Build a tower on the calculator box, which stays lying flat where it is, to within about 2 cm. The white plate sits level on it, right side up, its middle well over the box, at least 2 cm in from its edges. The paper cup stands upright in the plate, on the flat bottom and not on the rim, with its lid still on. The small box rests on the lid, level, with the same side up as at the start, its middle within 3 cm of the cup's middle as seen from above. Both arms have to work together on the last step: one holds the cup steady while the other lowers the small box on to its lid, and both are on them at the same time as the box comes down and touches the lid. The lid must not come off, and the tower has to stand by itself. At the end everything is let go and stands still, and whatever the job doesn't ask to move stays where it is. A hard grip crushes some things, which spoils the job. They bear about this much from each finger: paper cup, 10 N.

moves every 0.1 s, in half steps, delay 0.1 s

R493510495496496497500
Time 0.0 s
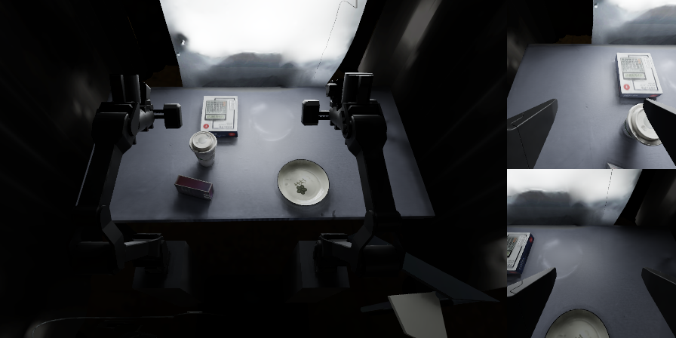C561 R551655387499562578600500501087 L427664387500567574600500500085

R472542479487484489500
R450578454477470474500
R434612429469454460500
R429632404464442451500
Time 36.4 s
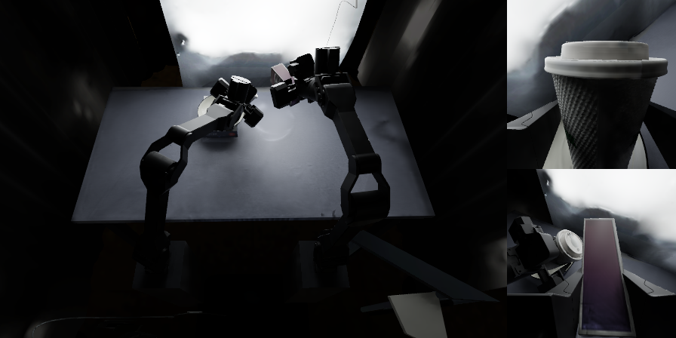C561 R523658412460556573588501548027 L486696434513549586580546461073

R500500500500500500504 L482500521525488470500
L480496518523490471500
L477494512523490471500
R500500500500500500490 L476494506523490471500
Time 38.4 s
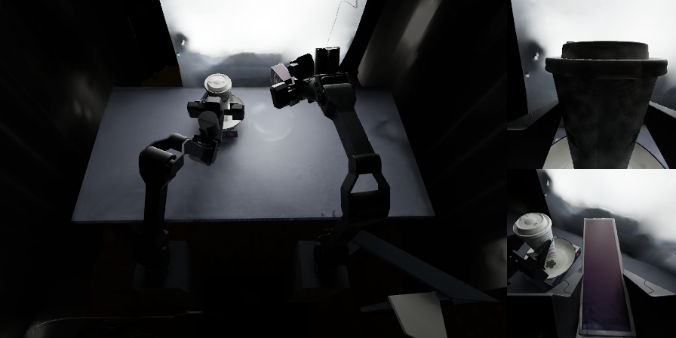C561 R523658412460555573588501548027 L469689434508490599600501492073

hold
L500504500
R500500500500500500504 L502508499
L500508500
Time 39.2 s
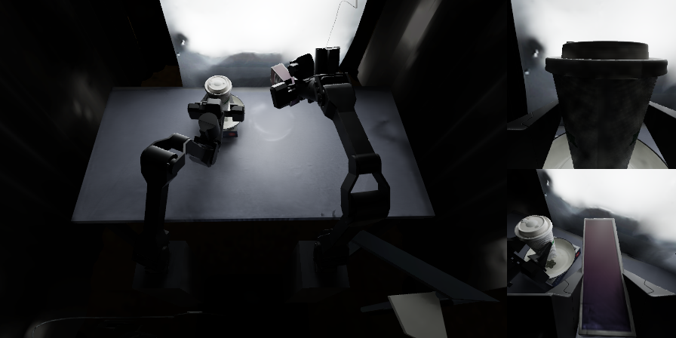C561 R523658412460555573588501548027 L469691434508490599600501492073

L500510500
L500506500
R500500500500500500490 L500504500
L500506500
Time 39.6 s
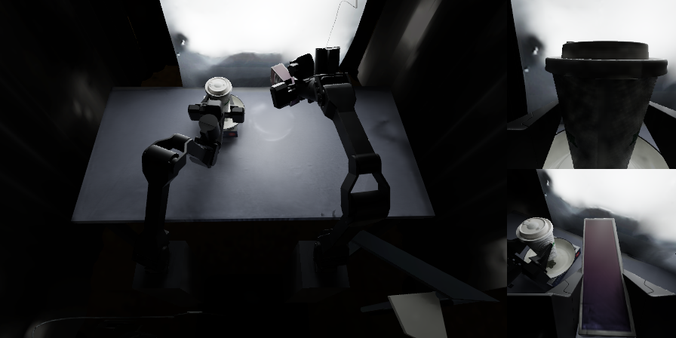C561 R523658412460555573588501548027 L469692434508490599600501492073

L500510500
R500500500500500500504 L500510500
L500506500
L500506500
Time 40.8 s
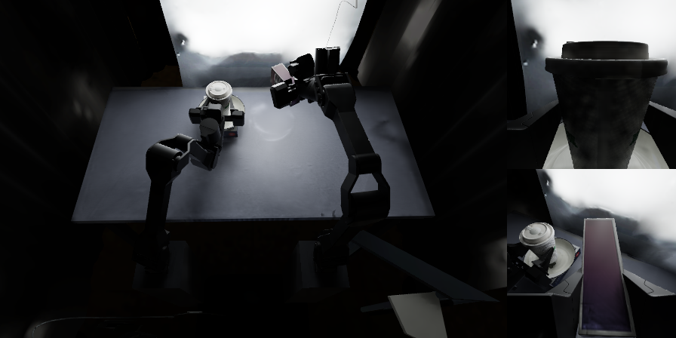C561 R523658412460555573588501548027 L469697433508490599600499492073

L500506500
R500500500500500500504 L500506500
L500506500
L500510500
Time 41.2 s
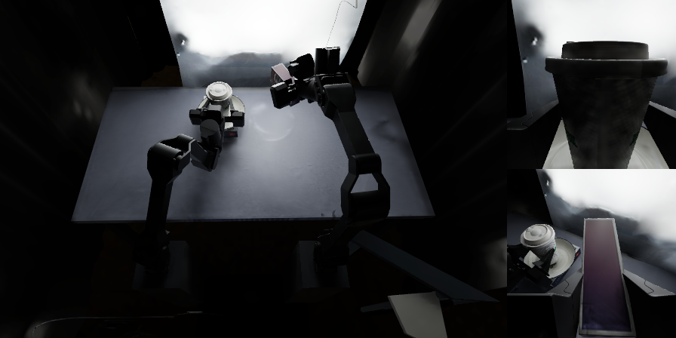C561 R523658412460555573588501548027 L469698433508490599600499492073

R500500500500500500490 L500508500
L501508502
R500500500500500500504 L500508500
L498506501
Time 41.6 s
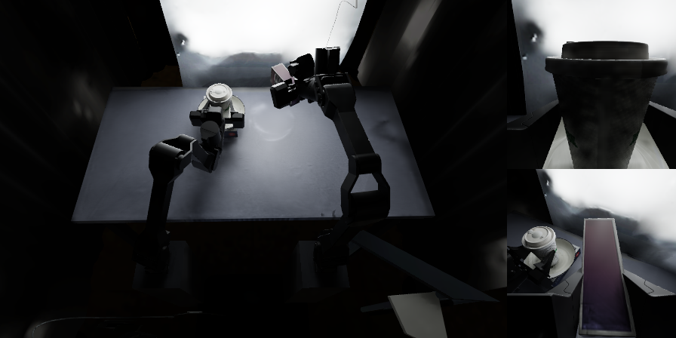C561 R523658412460555573588501548027 L469700433508490599600499492073

L500506500
R500500500500500500490 L500508500
L500508500
L500508500
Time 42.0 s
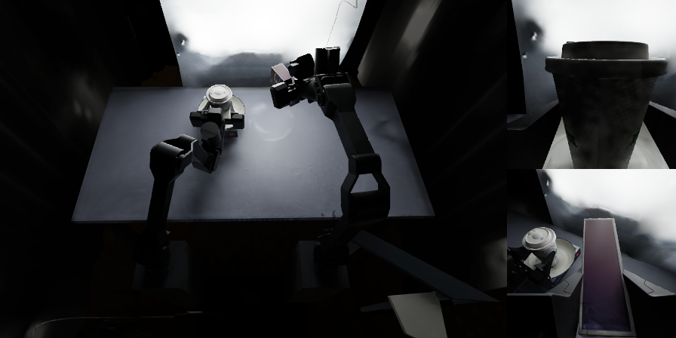C561 R523658412460555573588501548027 L469701433508489599600499492073

R500500500500500500504 L501506502
L500500500
L500500500
R500500500500500500490 L498504501
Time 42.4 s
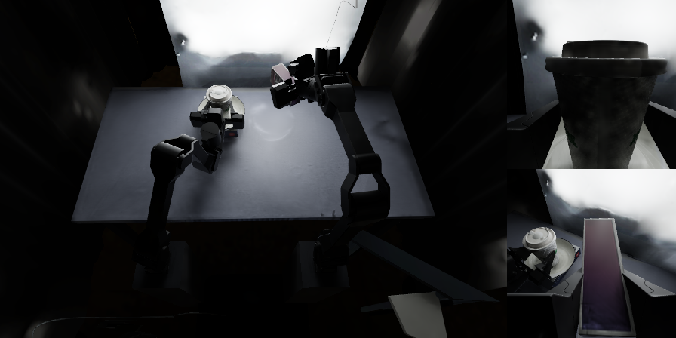C561 R523658412460555573588501548027 L469701433508489599600499492073

hold
R500500500500500500504
R489500506
R463502525498498501500
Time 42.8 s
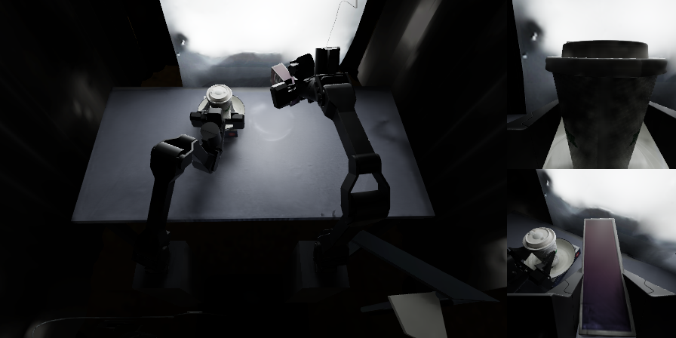C561 R523658413460555573588501548027 L469701433508489599600499492073

R426504547496496502490
R392510561496494502490
R364520563498494501504
R342528557498492501500
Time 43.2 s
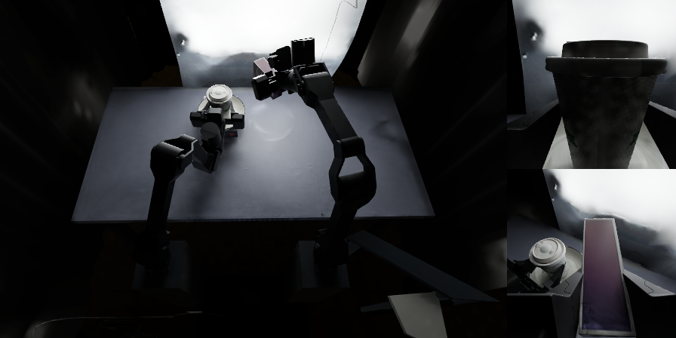C561 R503661424456557570586503551027 L469701434508489599600499492073

R338534545498492501500
R352538529498494501490
R380534513499496503490
R424522503
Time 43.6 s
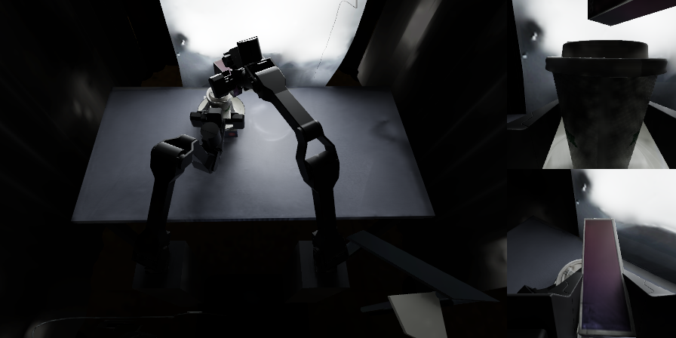C561 R473669430453558567583504556027 L469701434508489599600499492073

R471508502500500500504
R496500502
hold
R500500500500500500490
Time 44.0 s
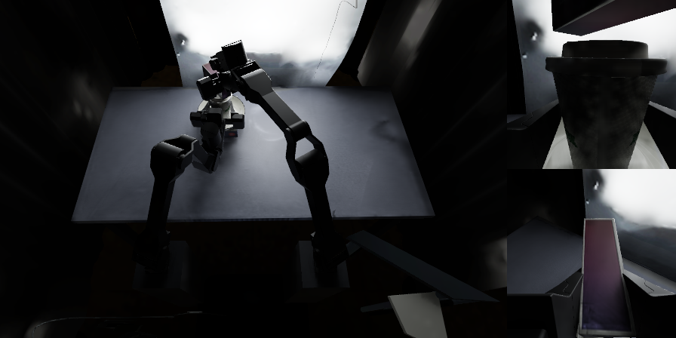C561 R469671430452557567583504556027 L469701434508489599600499492073

hold
R500498500500500500504
R498504501
R498506501503500501500
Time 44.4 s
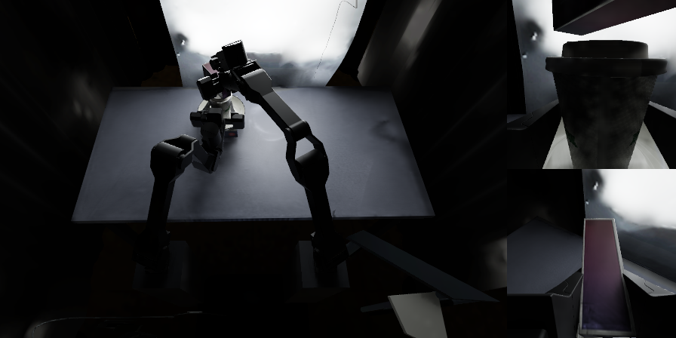C561 R469670430452557567583504556027 L469701434508489599600499492073

R500510500501500502490
R500510500501500502490
R500510500
R499510498503500501504
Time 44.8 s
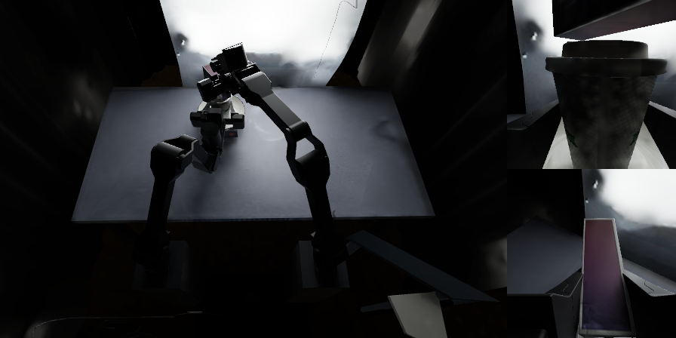C561 R469673430452556567583504556027 L469701434508489599600499492073

R500510500
R500508500501500502500
R500506500501500502490
R500510500
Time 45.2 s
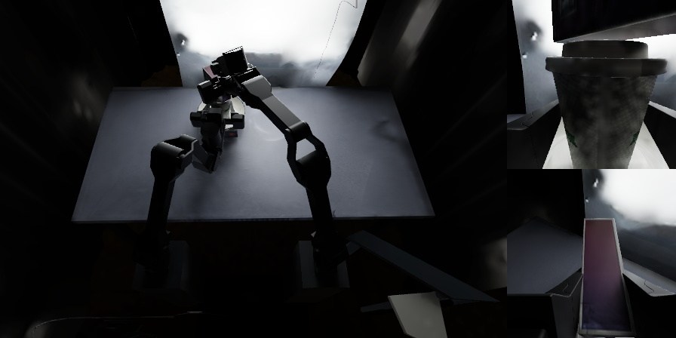C561 R469674430452555568583504556027 L469701434508489599600499492073

R500510500500500500504
R501510502
R500508500
R500512500500500500490
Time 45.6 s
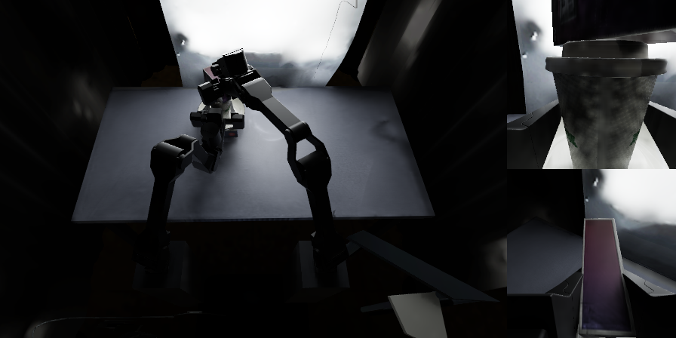C561 R469675430452554569583504556027 L469701434508489599600499492073

R500512500
R500500500
R500500500500500500504
hold
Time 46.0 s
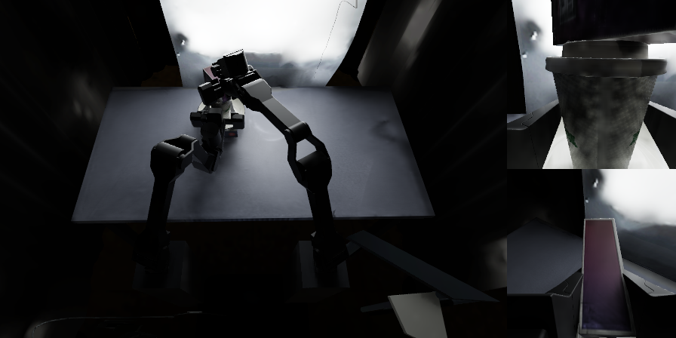C561 R469675430451554569583504556027 L469701434508489599600499492073

R500504500
R500502500500500500490
hold
R500504500500500500527
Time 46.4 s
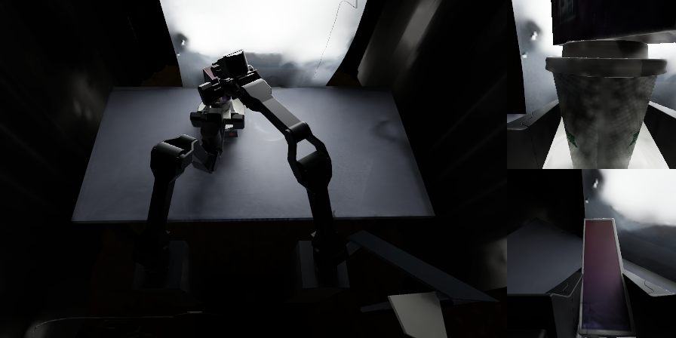C561 R469675430451553569583504556027 L469701434508489599600499492073

R500502500500500500528 L499500498
R500500500500500500519 L501498497502500499513
L499500498500500500513
R503494496 L502500499500500500508
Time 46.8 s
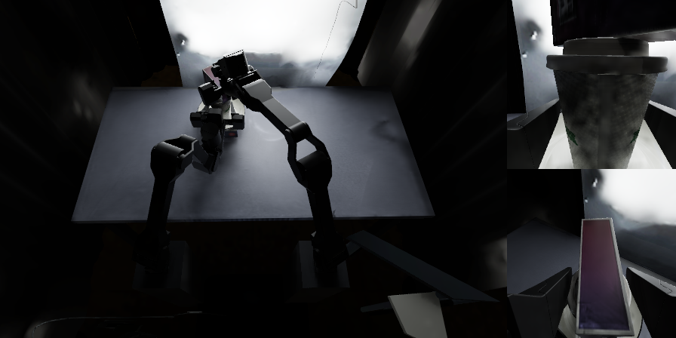C561 R469675430451553569583504555054 L469702433508490599600499492088

R505490493
R509484488 L498494496
R509480484 L499494494
R511478483 L500494491
